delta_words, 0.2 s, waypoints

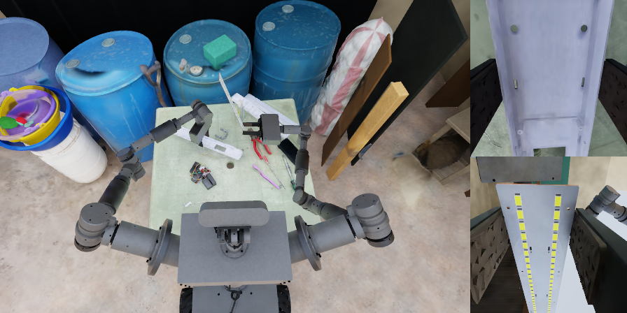R 49 1072 709, -100 -8 -3, 3 1 -100, 38. L -166 1236 747, 0 100 0, 42 0 91, 59. Camera 1326, 0 89 46, 100 0 0

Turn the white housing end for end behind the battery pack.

R right 0 close 7 L left 2 down 1 away 3 tipaway 0 close 11
